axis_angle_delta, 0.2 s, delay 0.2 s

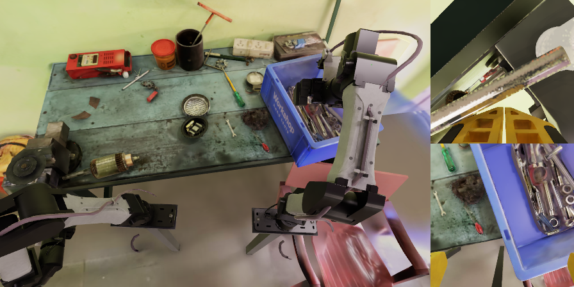R 268 -272 306, 47 0 -88, -1 -100 -1, 94. L -1 489 58, 89 35 -29, -9 77 64, 0. Camera -189 2 846, 49 1 -87, 4 -100 1

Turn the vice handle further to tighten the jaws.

right position: 0.0 0.0 0.0; rotation: 0.22 -0.92 0.32 0.1
left position: 0.4 -1.6 -2.0; rotation: -0.76 0.21 -0.62 2.6
